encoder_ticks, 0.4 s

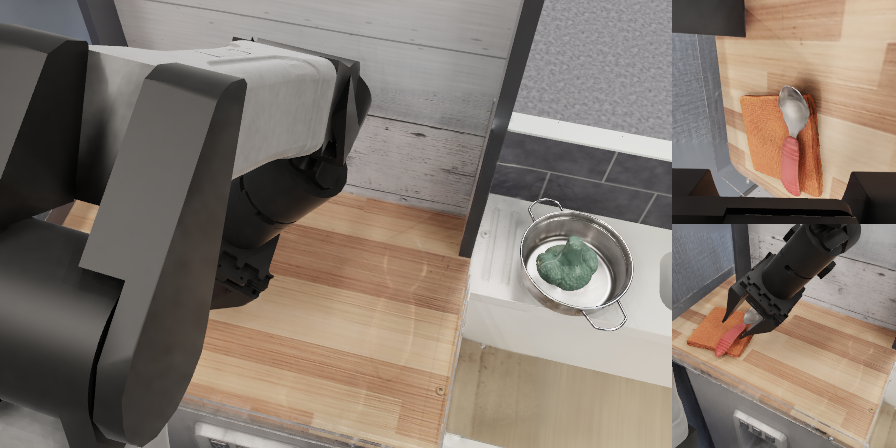R joints -4 103 63 -56 -36 -7, 248 80 56, -4 60 -80, 2 -80 -60, 35. Camera -12 -128 603, 55 14 -82, 25 -97 0
2006,3217,2770,1410,1633,1965,35

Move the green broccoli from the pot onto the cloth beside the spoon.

1964,3074,2765,1445,1845,2002,37
